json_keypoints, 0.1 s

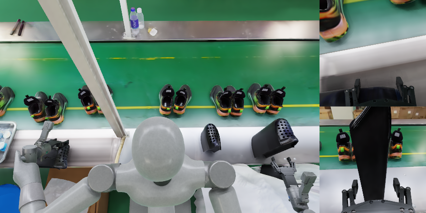R 82 -604 231, 97 -6 -22, -5 -100 5, 69. L 257 595 76, 55 -8 -83, -14 -99 0, 70. Camera -106 14 1185, 47 -2 -88, -2 -100 1
{"right": {"points": [-34.8, -597.2, 257.5, 84.1, -559.4, 228.9, 80.0, -648.5, 233.3]}, "left": {"points": [191.4, 604.5, 176.5, 250.6, 550.5, 76.4, 263.2, 640.1, 76.3]}}

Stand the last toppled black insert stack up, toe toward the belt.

{"right": {"points": [-34.8, -597.2, 257.5, 84.2, -558.9, 228.9, 80.0, -649.1, 233.3]}, "left": {"points": [186.8, 604.8, 176.0, 245.2, 551.0, 75.3, 257.8, 640.5, 75.4]}}
